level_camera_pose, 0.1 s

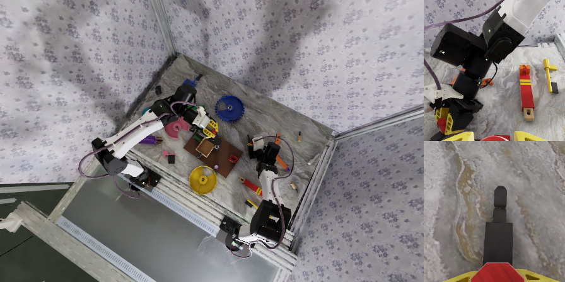R 228 905 188, -21 71 67, 96 2 27, 17. L 10 634 183, 83 25 -51, -52 1 -85, 19. Camera 942, 0 97 23, 100 0 0
R557726297479571567596502527017 L502659296583525449448501415019

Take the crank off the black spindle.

R558729298482569570597500525000 L502659296583525449448500415000
